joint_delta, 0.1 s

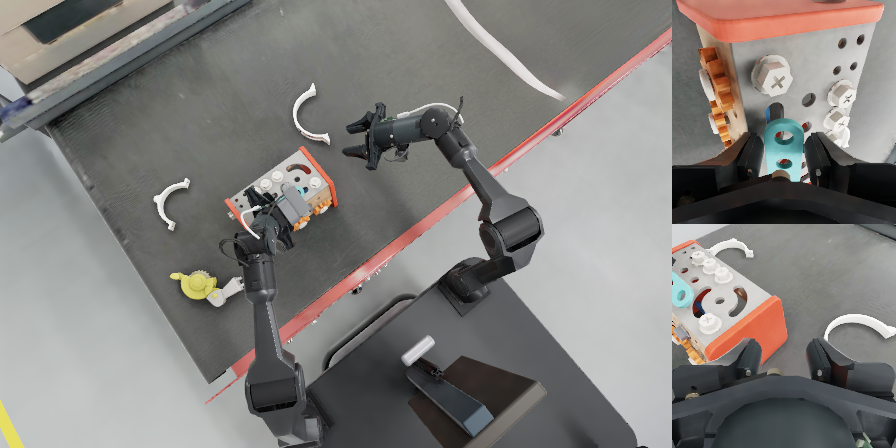R joints -12 98 -82 53 55 103, 451 -241 213, 61 53 -59, 66 -76 0, 39. L joints -25 114 -112 -7 61 69, 437 1 184, 40 -37 -84, 89 -4 45, 33. Camera 165 47 1021, 18 -15 -97, -64 -77 1

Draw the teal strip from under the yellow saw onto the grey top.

R500500500500500500501 L498505499504501498467
